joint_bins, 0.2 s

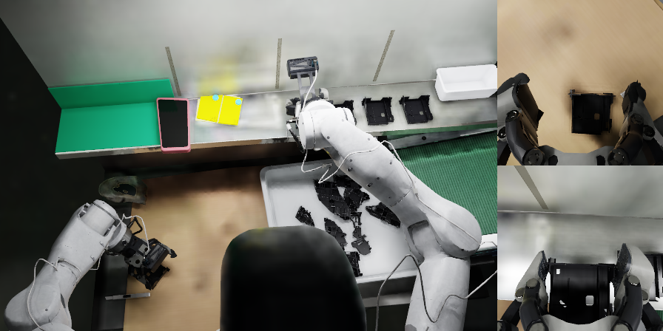R joints 3 -62 22 -79 -31 43 68, 657 -146 422, 77 2 -63, 5 -100 4, 79. L joints 24 -42 -3 -59 137 -47 78, 347 277 81, -38 -57 -72, -79 60 -6, 99. Camera 7 25 1315, 47 -2 -88, -8 -100 -2

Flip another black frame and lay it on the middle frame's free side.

131 117 121 144 121 126 124 82 123 123 139 133 134 125 128 211
